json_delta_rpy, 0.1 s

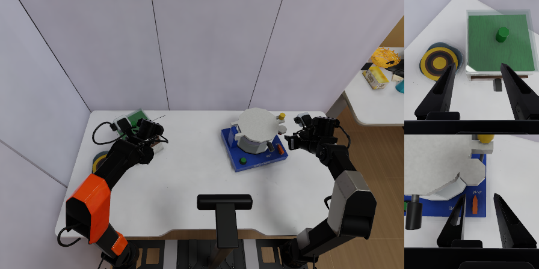R 396 -321 171, 69 20 -70, 28 -96 0, 37. L 352 295 222, 64 46 -61, 59 -81 1, 60. Camera -81 49 943, 53 -2 -85, -1 -100 2

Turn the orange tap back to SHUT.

{"right": {"position": {"x": -3.5, "y": -0.2, "z": -13.6}, "rotation": {"roll": 0.0, "pitch": -0.5, "yaw": 0.1}}}
